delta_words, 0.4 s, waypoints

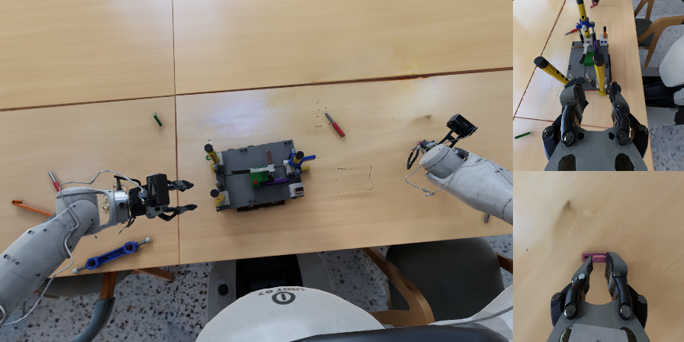R 601 876 265, 42 78 46, 74 0 -67, 23. L -171 690 77, 88 44 20, 19 6 -98, 42. Camera 909, 0 98 21, 100 0 0

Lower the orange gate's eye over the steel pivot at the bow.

R tipaway 0 close 23 L left 144 down 62 near 7 tipaway 6 ccw 1 tipleft 19 close 1
